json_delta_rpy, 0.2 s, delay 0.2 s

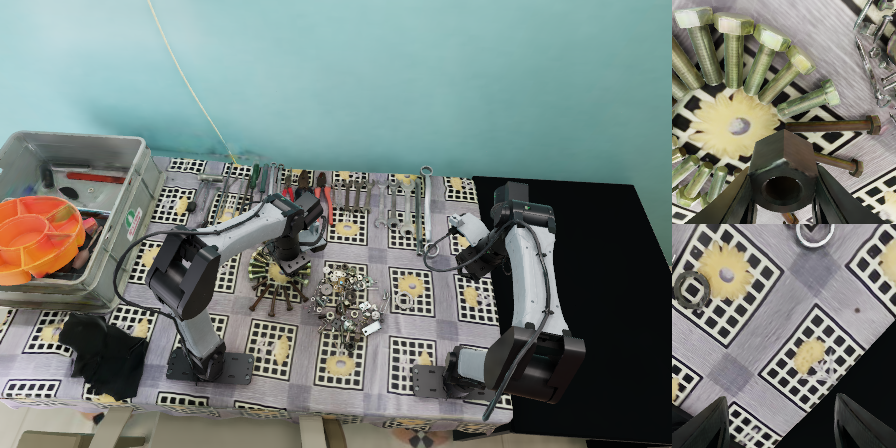R 224 -301 184, 12 11 -99, 63 -78 -1, 57. L 240 126 72, -5 3 -100, -76 -66 2, 32. Camera -179 -10 977, 53 2 -85, 6 -100 1

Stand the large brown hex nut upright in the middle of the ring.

{"right": {"grip": 0.59}, "left": {"position": {"x": 2.0, "y": 4.4, "z": -17.2}, "rotation": {"roll": 0.0, "pitch": -0.2, "yaw": -0.2}, "grip": 0.19}}
